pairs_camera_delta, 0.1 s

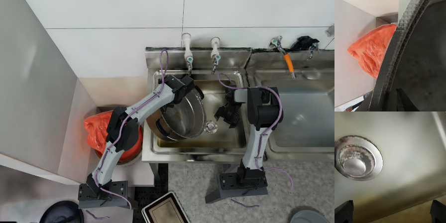R 310 63 1124, -6 56 83, 83 49 -26, 70. L -52 -55 968, -45 1 89, 88 17 44, 15. Camera 1137, -1 -46 -89

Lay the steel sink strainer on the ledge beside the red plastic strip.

R: position x=-29 y=-2 z=+56 rotation rx=-1.8 ry=+6.0 rz=+13.4 | L: position x=+0 y=+0 z=+0 grip=-15
